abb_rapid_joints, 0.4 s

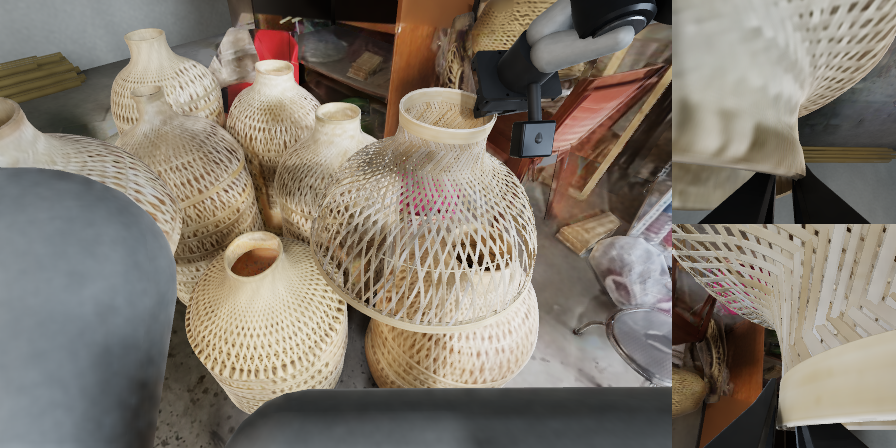R joints -46 60 -18 -123 -41 -57 -74, 532 -162 890, 56 6 -83, -10 100 1, 11. L joints -34 116 -22 -102 -31 -37 -47, 424 587 906, 32 46 -83, -80 60 2, 10. Torso joints 400. Base. Camera 63 61 1127, 70 0 -71, -1 -100 0
T_ROB_R: MoveAbsJ [-45.6,60.4,-18.1,-122.7,-40.8,-57.0,-73.8], vmax, fine, tool0;
T_ROB_R: g_MoveTo 10.7;
T_ROB_L: MoveAbsJ [-33.9,115.8,-22.3,-102.1,-31.4,-37.4,-47.4], vmax, fine, tool0;
T_ROB_L: g_MoveTo 9.7;
Set_torso [400.0];
Set_base [0.0,0.0,0.0];

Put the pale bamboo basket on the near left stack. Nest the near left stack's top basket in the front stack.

T_ROB_R: MoveAbsJ [-46.0,59.2,-18.5,-122.4,-40.9,-57.1,-74.0], vmax, fine, tool0;
T_ROB_R: g_MoveTo 0.2;
T_ROB_L: MoveAbsJ [-27.7,110.8,-13.5,-82.3,-30.9,-44.4,-51.7], vmax, fine, tool0;
T_ROB_L: g_MoveTo 0.0;
